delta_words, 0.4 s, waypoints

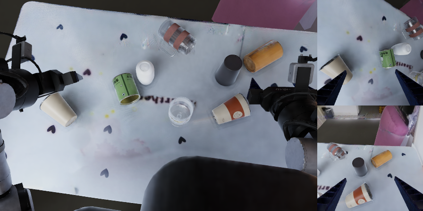R 299 662 284, -1 57 82, 100 1 0, 103. L -262 711 299, 25 83 50, 92 -36 14, 103. Camera 911, 0 95 31, 100 0 0

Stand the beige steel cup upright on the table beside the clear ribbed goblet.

L left 74 down 57 near 27 tipnear 22 ccw 18 tipright 5
